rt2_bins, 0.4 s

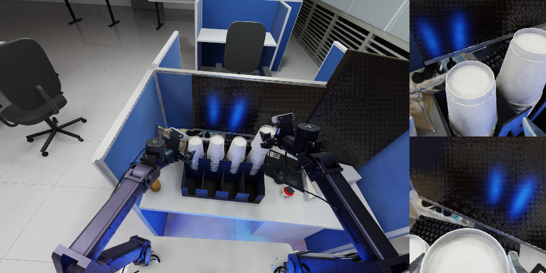R 416 -174 384, 86 37 -36, 40 -92 0, 62. L 365 167 308, 80 -49 -36, -52 -85 1, 87. Camera -83 69 869, 68 3 -74, 7 -100 3

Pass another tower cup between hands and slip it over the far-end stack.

0 128 128 117 128 128 128 88 134 125 125 128 128 128 0
